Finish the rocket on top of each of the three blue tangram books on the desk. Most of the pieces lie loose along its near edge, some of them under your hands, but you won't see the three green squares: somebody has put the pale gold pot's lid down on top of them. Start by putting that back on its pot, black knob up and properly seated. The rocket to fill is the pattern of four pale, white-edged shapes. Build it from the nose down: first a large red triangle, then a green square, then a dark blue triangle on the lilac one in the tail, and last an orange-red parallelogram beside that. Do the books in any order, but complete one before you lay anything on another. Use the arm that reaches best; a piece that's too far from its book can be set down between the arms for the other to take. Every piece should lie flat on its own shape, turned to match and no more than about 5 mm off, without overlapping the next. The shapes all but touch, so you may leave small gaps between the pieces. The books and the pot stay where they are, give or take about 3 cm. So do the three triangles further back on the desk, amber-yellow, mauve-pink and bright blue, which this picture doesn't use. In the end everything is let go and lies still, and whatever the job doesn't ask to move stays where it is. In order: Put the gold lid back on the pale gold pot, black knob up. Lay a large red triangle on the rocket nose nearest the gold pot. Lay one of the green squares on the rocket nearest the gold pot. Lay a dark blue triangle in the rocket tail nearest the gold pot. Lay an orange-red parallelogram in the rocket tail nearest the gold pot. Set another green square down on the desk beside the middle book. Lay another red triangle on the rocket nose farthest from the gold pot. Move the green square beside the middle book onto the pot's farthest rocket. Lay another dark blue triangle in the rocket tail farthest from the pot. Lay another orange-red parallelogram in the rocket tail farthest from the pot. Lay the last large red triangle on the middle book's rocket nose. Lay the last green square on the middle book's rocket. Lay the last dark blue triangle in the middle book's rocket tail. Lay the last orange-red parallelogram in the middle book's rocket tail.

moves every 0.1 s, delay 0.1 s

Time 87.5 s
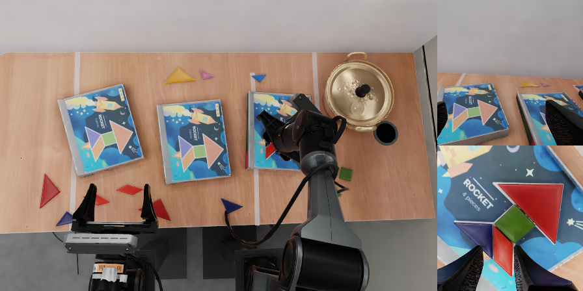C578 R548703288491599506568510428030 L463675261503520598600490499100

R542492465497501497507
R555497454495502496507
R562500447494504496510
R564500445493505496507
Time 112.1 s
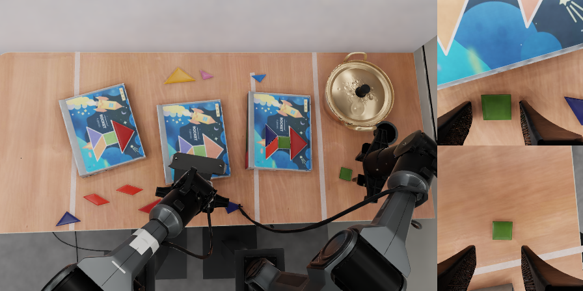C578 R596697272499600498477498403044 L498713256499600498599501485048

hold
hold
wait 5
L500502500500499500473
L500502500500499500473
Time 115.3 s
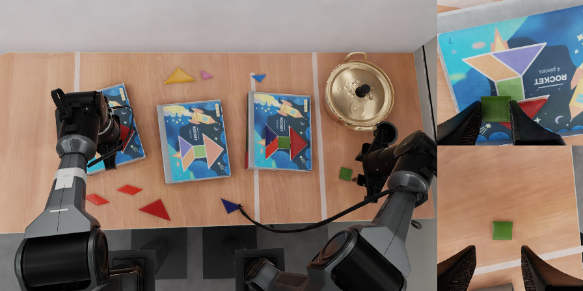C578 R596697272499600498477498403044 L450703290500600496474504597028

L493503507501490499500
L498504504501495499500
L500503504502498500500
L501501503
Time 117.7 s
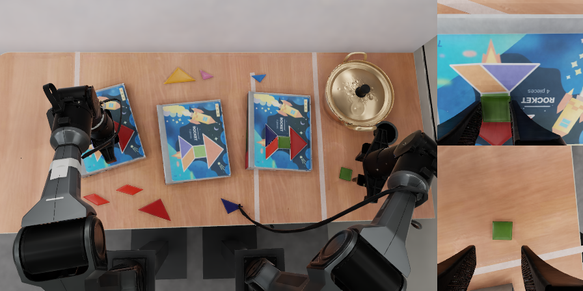C578 R596697272499600498477498403044 L449706292500600497464503593028

L502507498
L501507498
L501506498
L501506499
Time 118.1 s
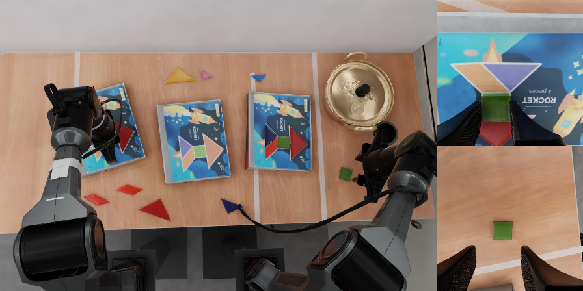C578 R596697272499600498477498403044 L449706292500600497464503593028

L501506498
L501506498
L501505499
L501504499
L500502500
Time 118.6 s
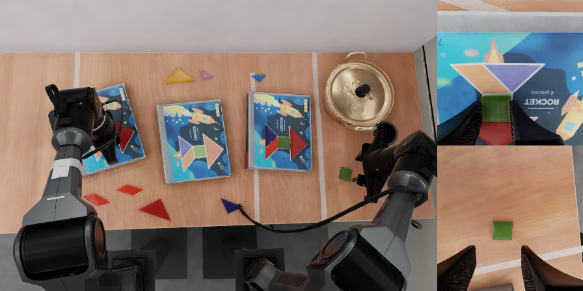C578 R596697272499600498477498403044 L449707292500600496464504593028

hold
hold
hold
hold
L500500500500500500514
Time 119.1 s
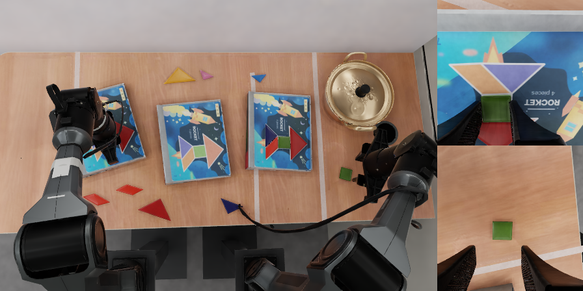C578 R596697272499600498477498403044 L449707291500600496464504593028

L500500500500500500511
L500500500500500500505
hold
hold
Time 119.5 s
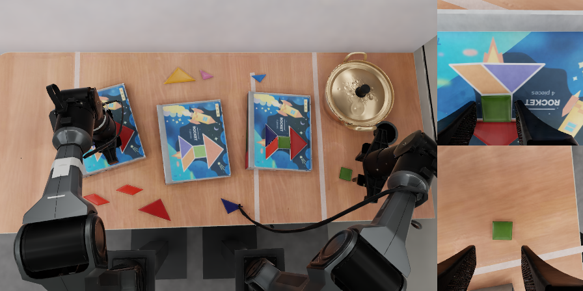C578 R596697272499600498477498403044 L449707291500600496464504593039

hold
L500496500
L500492500
L500487499
L499483498
L492482485501504500500
L485483472502508500500
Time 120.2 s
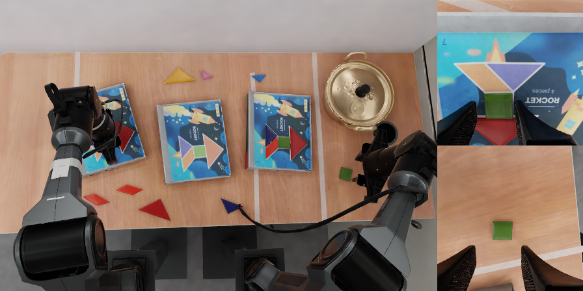C578 R596697272499600498477498403044 L449704291500600496464504593039

L474489449501512500504
L466494434501515500500
L461497426501513500506
L460497425502512500500
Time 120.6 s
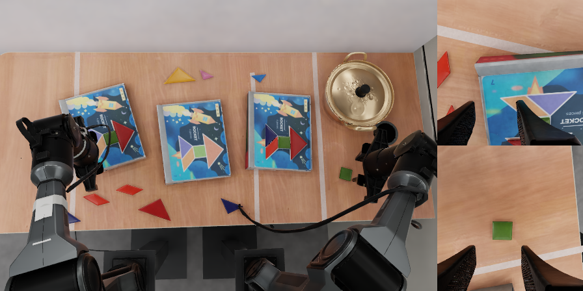C578 R596697272499600498477498403044 L439702270501600495476505597044

L463503429503507500500
L465508433503504501500
L475518454503501501500
L484524472
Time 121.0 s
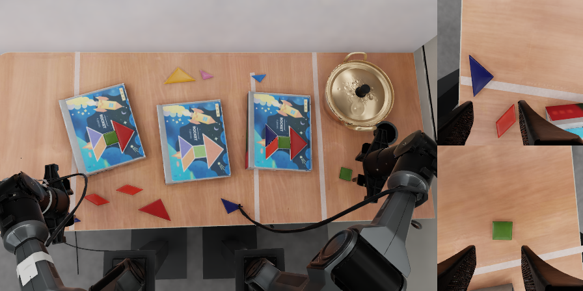C578 R596697272499600498477498403044 L428705247503600496480504598046

L492521489
L495515497
L497508500
L498504500
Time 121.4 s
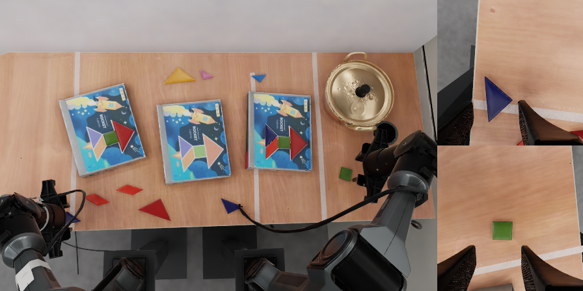C578 R596697272499600498477498403044 L426710245502600498481502598046

hold
hold
hold
L500503501
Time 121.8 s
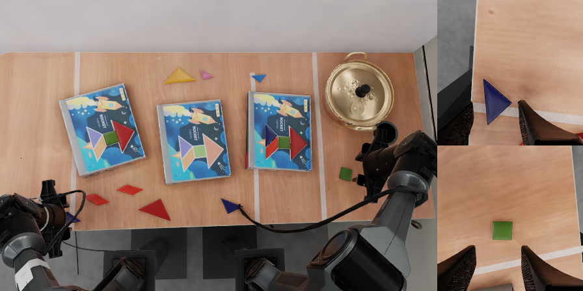C578 R596697272499600498477498403044 L426710245501600499481502598046

L501506501500499500500
L501507501
L501506501
L501504501
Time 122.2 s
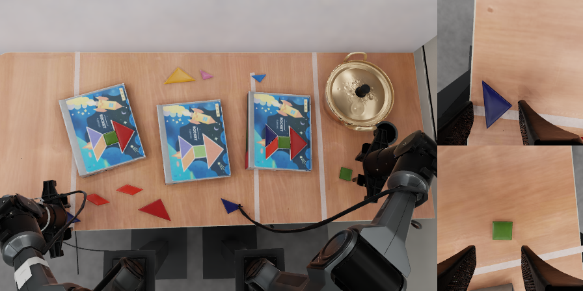C578 R596697272499600498477498403044 L426712245502600498481502598046

L501504501
L501504501
L501504501
L500503501
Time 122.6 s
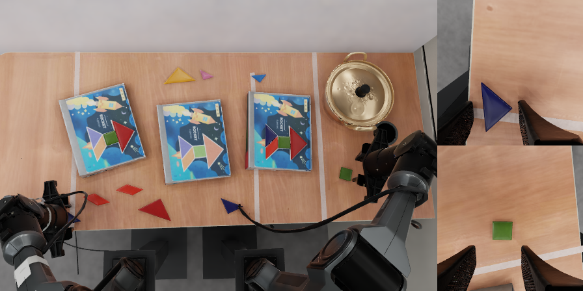C578 R596697272499600498477498403044 L426713245502600499481502598046

L500502502
L501502502
L501503501
L500502501
L500502501
L500503501
L501503501
L501502501500499500476
L500503501500499500476
L501502500499499499487
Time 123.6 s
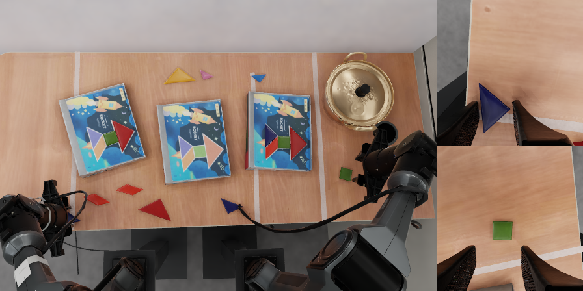C578 R596697272499600498477498403044 L426713245501600500480501598028

L502502499499499499494
L502502499499499499494
L502502499499499499494
L502497499499500499504
L503492499
L504476506499507499500
L505461513500514499500
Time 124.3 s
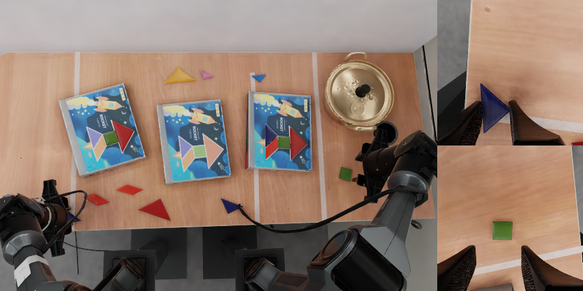C578 R596697272499600498477498403044 L427712245502600499481502598028

L507461529501528499500
L512469539501540498500
L516482550502548497500
L518491555502552497500
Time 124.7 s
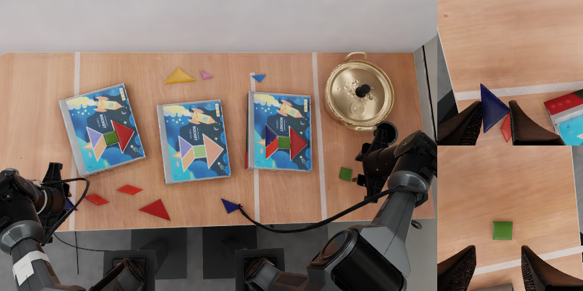C578 R596697272499600498477498403044 L429702257503600499518500598028

L518495557502552497500
L518496558503551497500
L518496557503548497500
L518496557503547497500
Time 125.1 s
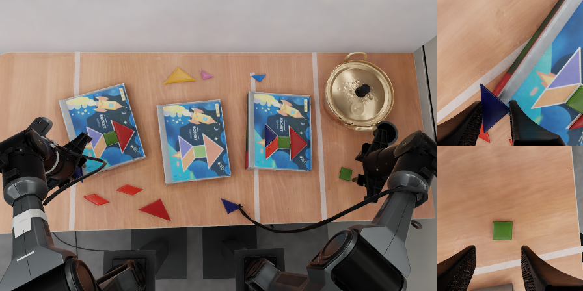C578 R596697272499600498477498403044 L434702276507600499569496573028

L517496549503540497500
L515495542503533497500
L510500527502521498500
L507504516501513499500
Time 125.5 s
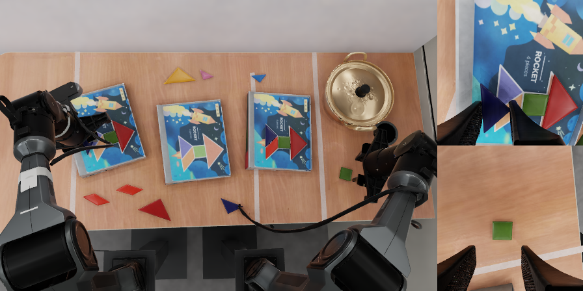C578 R596697272499600498477498403044 L438703290509600499590492544028

L504506507501507499500
L502505505501504500500
L501501504
L501499503
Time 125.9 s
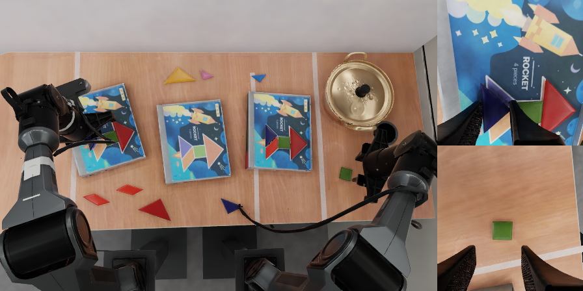C578 R596697272499600498477498403044 L440706292511599498593491537028

L501498502
L502498502
L501498502
L501498501
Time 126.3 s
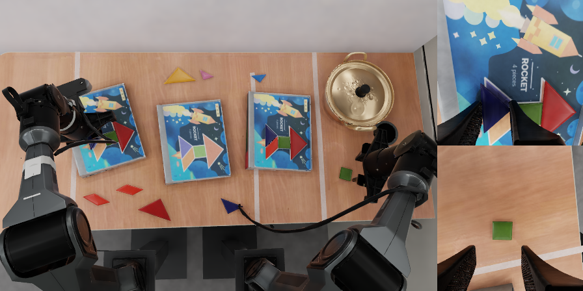C578 R596697272499600498477498403044 L440706292511599498593491536028

L500498501
L500498501
L500498501
L499498501
L499498501
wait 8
L500501500
L500501501
L501503502
L501504502
L501504501
L501505501
L501505501
L501505501
L501505500
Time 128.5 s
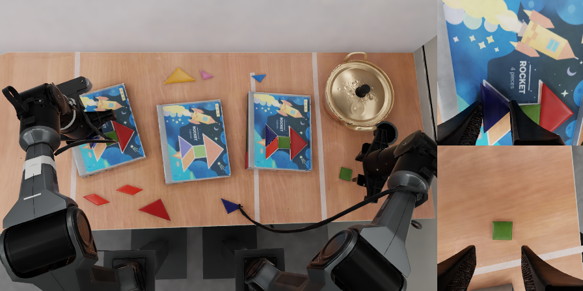C578 R596697272499600498477498403044 L440706293510599499593491536028

L501505500
L501504500
L501503500
L501502499
hold
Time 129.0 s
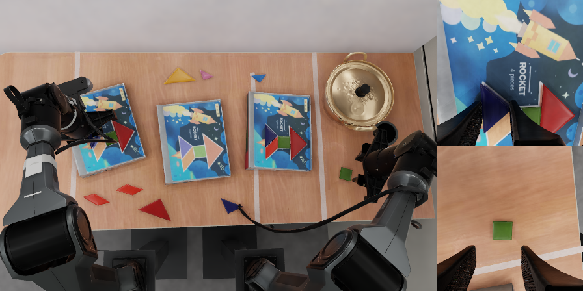C578 R596697272499600498477498403044 L440706293510599498593491535028

hold
hold
L501500499500499500514
L500500499500499500511
L500500499500499500506
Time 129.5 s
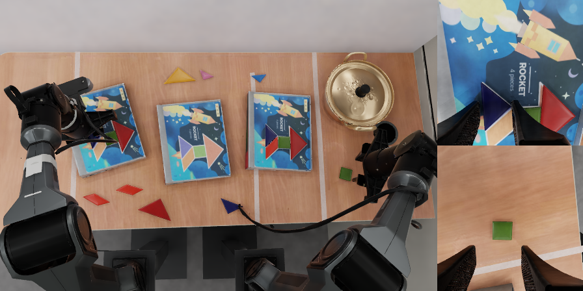C578 R596697272499600498477498403044 L440707293510599498593491535039

hold
hold
hold
L500495501
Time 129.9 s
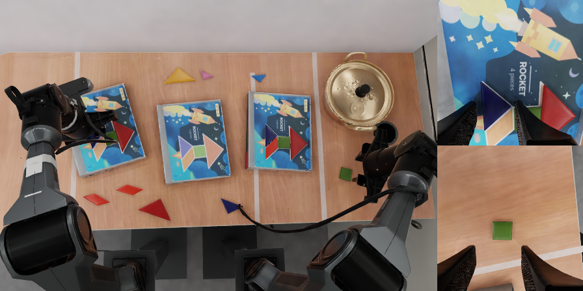C578 R596697272499600498477498403044 L440707293510599498593491536039

L500491501
L500488499
L500484499
L501485476499489502500
